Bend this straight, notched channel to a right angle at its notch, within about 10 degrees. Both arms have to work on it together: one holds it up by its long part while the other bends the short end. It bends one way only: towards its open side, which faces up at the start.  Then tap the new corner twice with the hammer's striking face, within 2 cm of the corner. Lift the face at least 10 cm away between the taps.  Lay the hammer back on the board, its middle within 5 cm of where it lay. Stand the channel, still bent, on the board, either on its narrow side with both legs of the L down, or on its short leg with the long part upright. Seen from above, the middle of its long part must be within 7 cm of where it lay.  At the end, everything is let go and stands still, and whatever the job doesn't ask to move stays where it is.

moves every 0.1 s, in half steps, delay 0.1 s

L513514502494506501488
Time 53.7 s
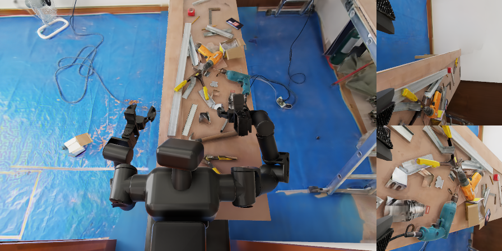C562 R552753413492559580599498512082e596756318 L436747414515524596599500484082e417779295

L527528502490514504488
L541538503483520505489e464488541
L551544501475524506494e469484566
L554530505473520507500
L556520505471516509500
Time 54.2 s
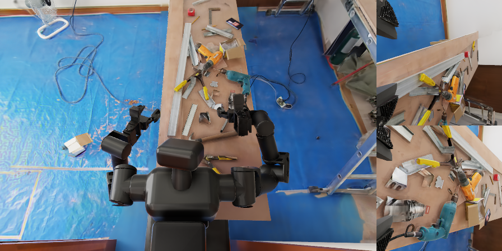C562 R552753413492559580599498512082e596756318 L445756414527539588596499471070e412775304

L563516503467516510500e430432615
L569518502462516513500e431416621
L577520501456512514500e428396624
L580526503452508516500e438384624
L547526500466504516500e455412581
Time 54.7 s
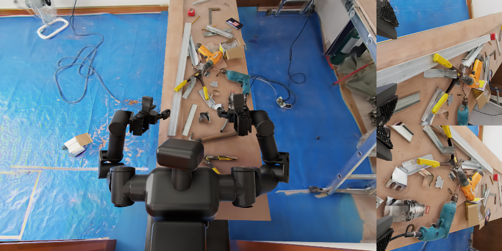C562 R552753413492559580599498512082e596756318 L460760415532561573592496462070e401762326

L541522503476502514500
L557520502475500510500
L557514500479502508500e509446555
L555516501481500509500e513444553
L554524505478496514500
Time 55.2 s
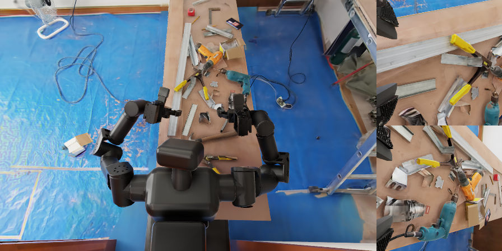C562 R552753413492559580599498512082e596756318 L473765415526579556593496462070e399746344

L561522500479498510500
L559520498481498507500e536454545
L551520499483496509500e529448542
L544518499488496510500
L538516498489496508500
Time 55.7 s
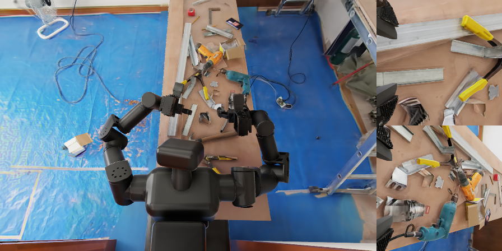C562 R552753413492559580599498512082e596756318 L487771415517589542594497467070e408735355

L524510498493498505500e516468520
L518506499495498505500e509464517
L514506500495496505500
L516508499494498503500
L516508497494498503500
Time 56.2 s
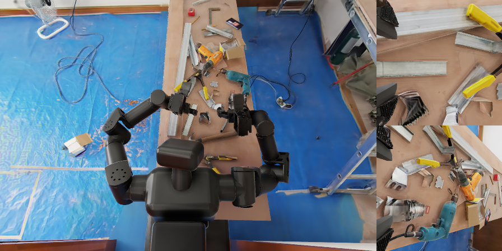C562 R552753413492559580599498512082e596756318 L493773415513592536595499469070e413728359

L514506498e504462513
L516504497496498503500e502454514
L507504503497498507500
L506504501
L504502499e499480504
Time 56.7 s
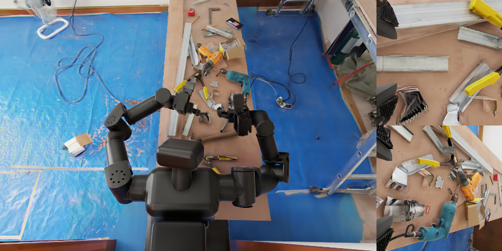C562 R552753413492559580599498512082e596756318 L496775414510594533596500471070e416723362

Le494480503
L496498503
hold
hold
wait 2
L508514525498500500476
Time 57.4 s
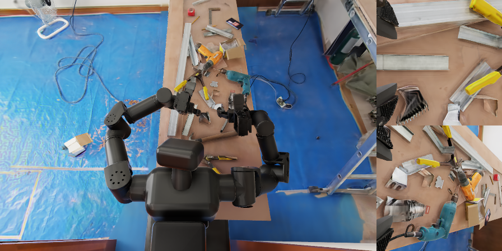C562 R552753413492559580599498512082e596756318 L496775414510594532596500471070e417720363

L517530550494500501476
L512522536496500503480
L512524534498500502491e537468512
L518534546496502503500e557464513
L508530547497500507500
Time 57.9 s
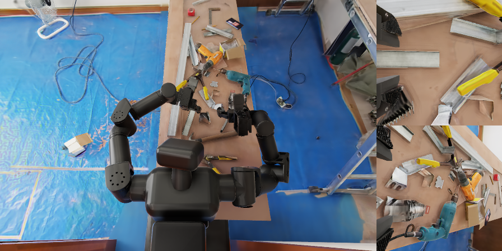C562 R552753413492559580599498512082e596756318 L500781423510595529596499471047e424717365

L507534529
L505540519
L502542512
L501534508
L501524506
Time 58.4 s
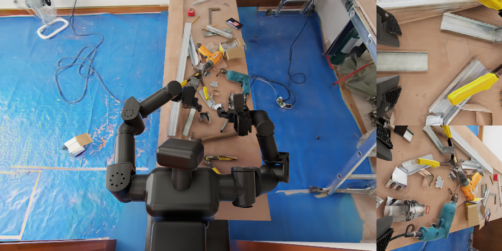C562 R552753413492559580599498512082e596756318 L502790430508596528596500471047e434716366

L501520504
L503518504
L502518502
L502518502
L500518502
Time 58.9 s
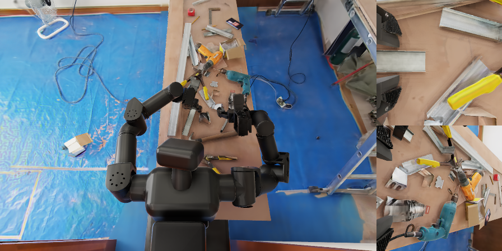C562 R552753413492559580599498512082e596756318 L502794431508596528596500471047e437717365

L500516502
L500512500
L502506500500500500460
L502504500500500500460
L502506498498500500461
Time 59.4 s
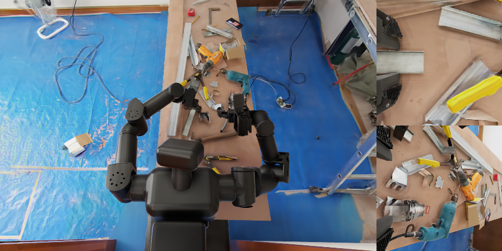C562 R552753413492559580599498512082e596756318 L502796432508595529596500471037e438717365

L501508496498502500466
L501508494498502500466
L499508494498500500466
L499508494
L499508494
L499508494
L499508494
L499508494
L499508494
L499508494
L499508494
L499508494
R493504497505496491463 L499498494
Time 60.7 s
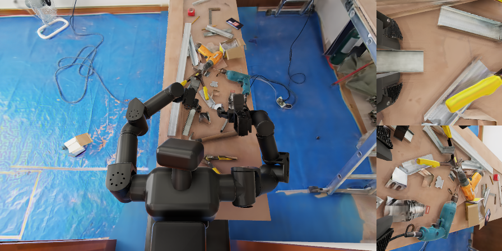C562 R552753413492559580599498512082e596756317 L503796432508596528596500471035e438717365

R489506494509492484463 L499490494
R474506490513486484467e507502483 L500484498
R468502491514486485480e514498477 L498478502
R472500489512486486495 L501476504
R470502489512486486500 L501476504
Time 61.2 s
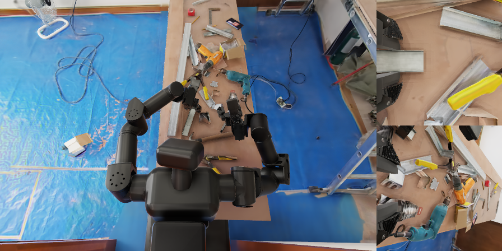C562 R548753412492552585597484518046e597757315 L503794431508596527596500471035e438716366

R470500489515486483500e514498477 L501474504
R476500490512488488500e532480476 L501478504
R477506484511486484500 L500478502
R475508486514486477500 L498474502
R466508481514482477500e540466473 L501470504
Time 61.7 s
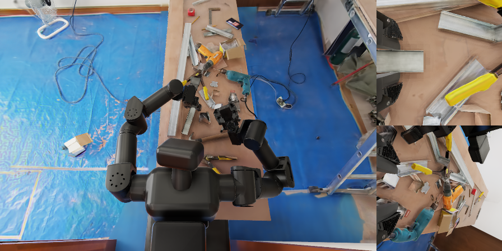C562 R543753411490541590591467525046e601755310 L503789431508596527596500471035e437715366

R464508480513480480500e550450473 L501470504502500498490
R475510484508486486500 L500478502
R473512482508486486500 L498478502504500497490
R473508482515484481500 L500474502
R477510482508488488500 L501480504
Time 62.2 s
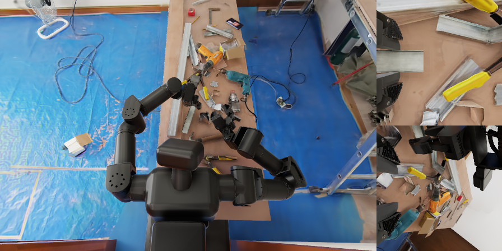C562 R537753408485531594580449530046e609747305 L502784431509596528596500471035e435713366

R476516480506486487500 L501478504504500497490
R477506486515484481500e531446493 L498474502
R470514479515480479500e531442493 L498468502503498495490
R470516479515480479500 L500468502505498495490
R472514478515480479500 L498470502507498493490
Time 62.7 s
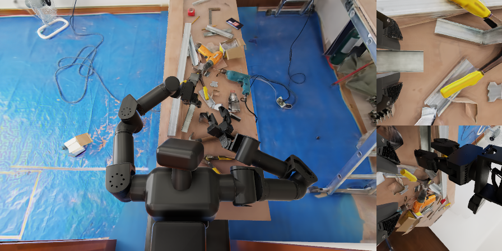C562 R532753405476522595567433532046e616736302 L502779431511595530596498471036e432712366

R472514476515480479500 L500470500507498493490
R474514478515480479500 L496472501505498495490e471488499
R474516478515480479500 L500472500505500493490e473488498
R479516481515482479500 L496472501507500495490
R479518481515482479500 L496474501507498493490
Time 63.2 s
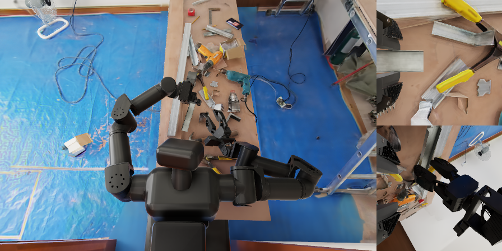C562 R525754400463511592546416529046e619729300 L502773430516592535596494472036e425711366

R479516481515482479500 L498474500507498493490
R481516481514482477500 L498474500507498493490
R481516481515482479500 L498472500507498495490
R481516483517482479500 L498472500507498495490
R481516483517482479500 L498472502507500493490
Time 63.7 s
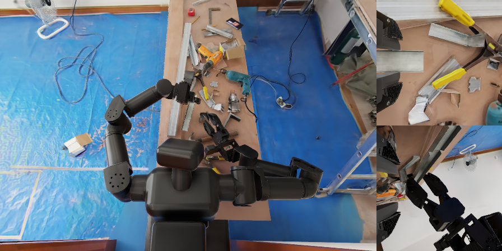C562 R519756396449505586525405520046e620726299 L502767430520589540596491473036e418711364

R481516483515484479500 L496474503505500493490
R481514485517484479500 L496474503505498493490
R481514483517482479500 L500472500507498493490
R483514485517482479500 L498472500507498493490
R485512486515484481500 L498474500507498495490
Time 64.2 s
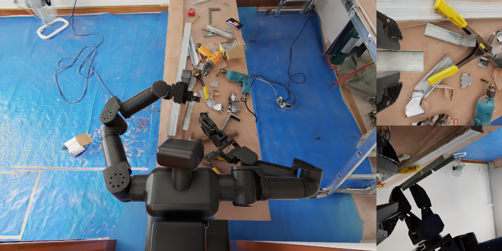C562 R513758391436502577504400506046e620725298 L501761429525586544595487473036e414712363

R490510491510490486500 L498482502506498497490
R491510493508492488500 L498484500503500495490
R488508490510490486500 L496482503503498495490
R488508490512490486500 L496480503505498495490
R493506495507494493500 L500486502
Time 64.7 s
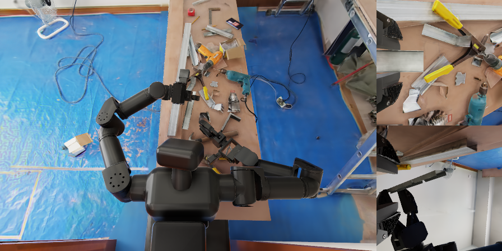C562 R509759388429503570491401495046e620724299 L501758429527584547595484473036e410712362

R495508497505494493500 L498488502
R491504493507492491500 L500484502504500497490
R491506493509492490500 L500482502
R493506493509492490500 L498484502503498495490
R495506497505494493500 L498486502
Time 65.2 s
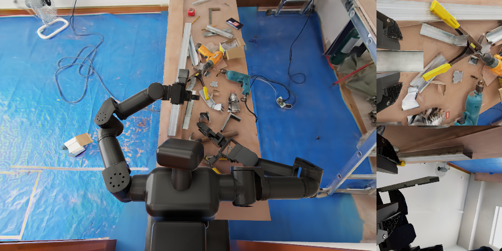C562 R507760386424504565484402487046e620724299 L501756429529582549595483473036e409712362

R495504497505496493500 L498488502
R495504497507496493500 L500488502504500497490
R493504495505494493500 L498486502
R493504495505494493500 L498486502504498497490
R493502495507494493500 L500486502
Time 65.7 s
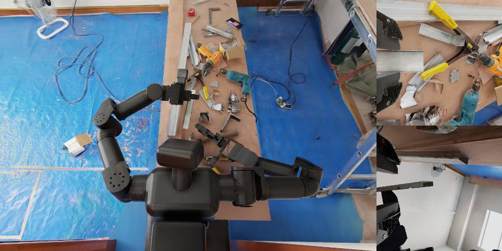C562 R505761384421505561479404481046e620724299 L501754429530581551595482473036e407712361

R495504497507494493500 L498488502504500497490
R495504497505494493500 L498486502
R495504497505494493500 L498486502503498495490
R493502497507494493500 L500484502
R494502499507496493500 L496486503504500497490
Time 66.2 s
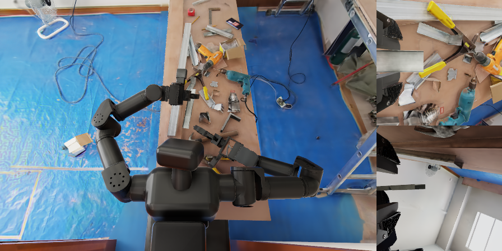C562 R503762382418507557474407475046e620724300 L501752428531579552594480473036e406712360

R496500501505498495500 L498488502
L499492504
L500494502
L500494502
L500494502
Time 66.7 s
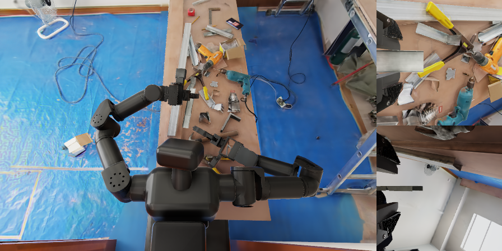C562 R502762382417508556472408472046e620724300 L500751428532579553594480473036e405712360

hold
hold
hold
hold
R491500508500500500483
R480500514500500502483
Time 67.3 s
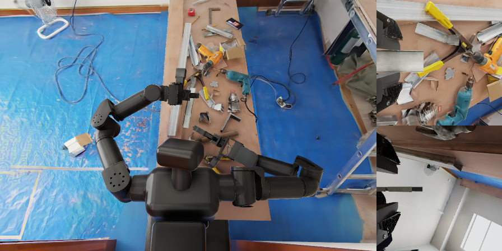C562 R502762383418508556472408472045e620725301 L500750429532578553594480473036e405712360

R476500516500500502487
R476502516500500500495
R476500516
R476500516
R480502514
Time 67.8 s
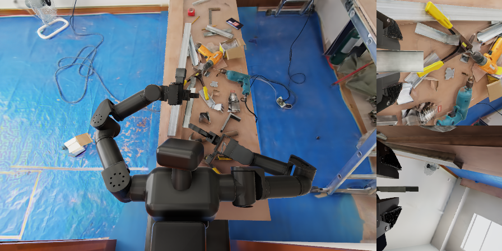C562 R496763386417508556472408472031e617733304 L500750429532578553594480473036e405712360

R480502514
R478502516
R476502516
R476504514
R480504512498502500500
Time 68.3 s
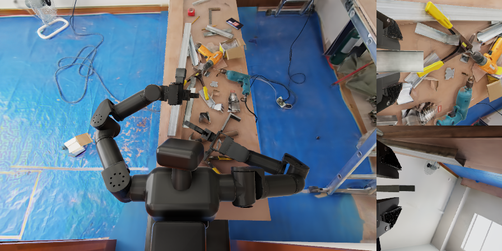C562 R490763391418508556472408472031e613739307 L500750429532578553594480473036e405712360

R487504506
R490504504
R496504501500500500469
R498504498500498500469
R500504498498498500478
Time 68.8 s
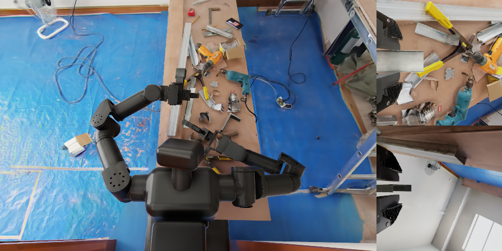C562 R488763393418508557472408472016e611742309 L500750429532578553594480473036e405712360

R500504498498500500491
R499504496500500500490
R499504496500500500490
R502506500489502504490
R502508502479504506490
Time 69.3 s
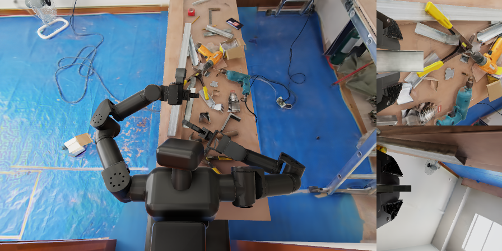C562 R488763393418508557473408473010e611742309 L500750429532578553594480473036e405712360

R503508506471506507490
R505508507467506508490
R506508509467506510490
R504508511467508510490
R504508513465508508490
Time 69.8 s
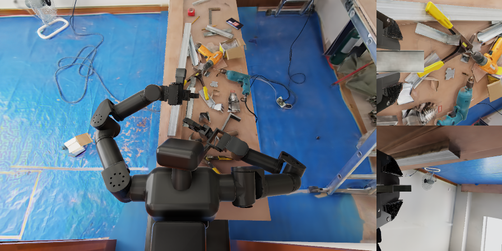C562 R489765395420517558480402502010e611742310 L500750428532578553594480473036e405712360

R505506515465508508490
R507506517467506508490
R507504517471506507490
R504506513481504505490
R504506513483504505490
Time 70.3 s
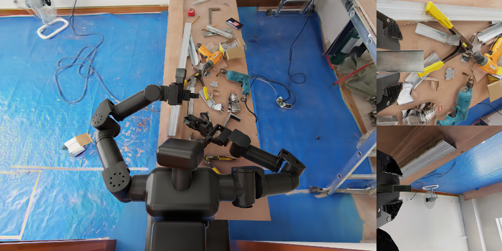C562 R490766399422527556489405531010e610742312 L500750429532578553594480473036e405712360

R507506515480504503490
R507506515480504503490
R506506513484504503490
R506506511486504502490
R506506511486504502490
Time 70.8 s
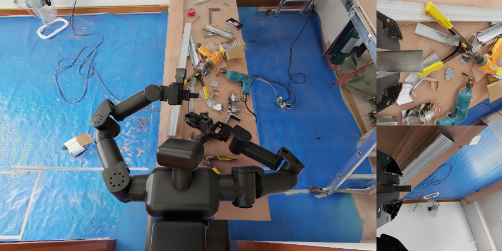C562 R491766402422533554494411545010e609743314 L500750429532578553594480473036e405712360

R506506513486504502490
R506506513488504502490
R506506511488504502490
R506506511488504502490
R506506509492502501490
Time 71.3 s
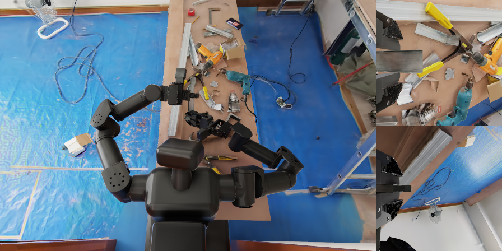C562 R491766404422536552498416555010e608743315 L500750429532578553594480473036e405712360

R506506509492502501490
R506506511490504502490
R506506513488504502490
R506506513488504502490
R506506511490502502490
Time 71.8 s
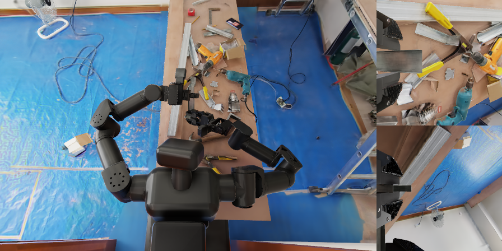C562 R492767406422538550501421561010e607744317 L500750429532578553594480473036e405712360

R505506507496502499526
R505504505498502498526
R502502502500500500522
R500498500500500500510 L498508498
L498508498
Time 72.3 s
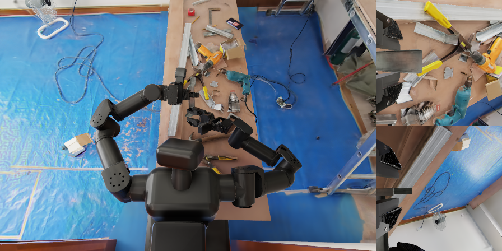C562 R493768407423540549501423564033e607744317 L501749429533578554594479473036e405712360

L498508500
L498506500
hold
hold
hold
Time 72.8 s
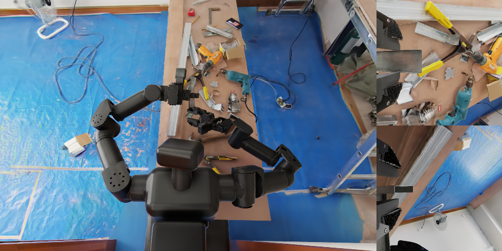C562 R493768407423540550501423564035e607744317 L500750429532578553594480473036e405712360

hold
R509496494
R518490489
R524490486
R524490484
R524490484
R522490486
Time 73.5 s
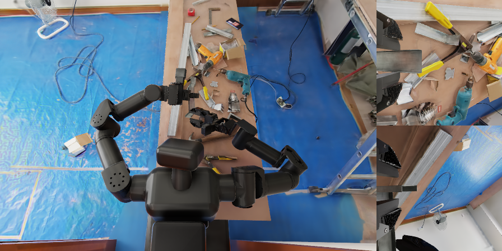C562 R497765404423540550501423564035e611739314 L500750429532578553594480473036e405712360

R518492489
R520496484494500499500
R521500482489500498500
R525502481489500496500
R525504481487500496500
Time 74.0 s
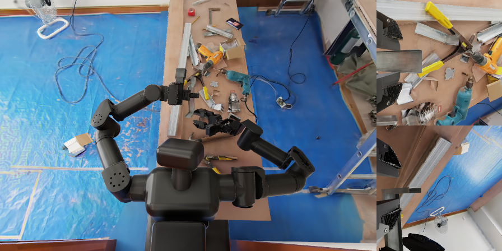C562 R503763400423543547500426568035e615734310 L500750429532578553594480473036e405712360

R524504484487500496500
R522508484483500495511 L497498492506500499490
R519514483479500494510 L494496487512498500490
R520512484479500494508 L491496481514498500490
R518510485479500494500 L490492479516500497490
